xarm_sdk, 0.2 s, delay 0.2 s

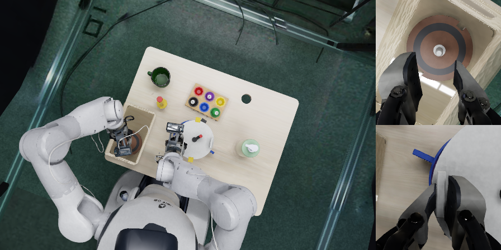R 375 49 155, 57 12 -81, 18 -98 -2, 9. L 276 264 117, -40 -25 -88, -50 86 -1, 34. Camera 334 -13 1535, 8 3 -100, 34 -94 0
right.set_servo_cartesian([375.4, 48.6, 154.9, -178.6, -35.6, 9.8])
right.set_gripper_position(57)
left.set_servo_cartesian([276.0, 263.9, 117.2, -179.3, -28.3, -150.1])
left.set_gripper_position(228)

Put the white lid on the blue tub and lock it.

right.set_servo_cartesian([363.7, 43.1, 138.4, -178.4, -36.0, 8.5])
right.set_gripper_position(0)
left.set_servo_cartesian([276.0, 263.8, 117.4, -179.3, -28.3, -150.2])
left.set_gripper_position(238)
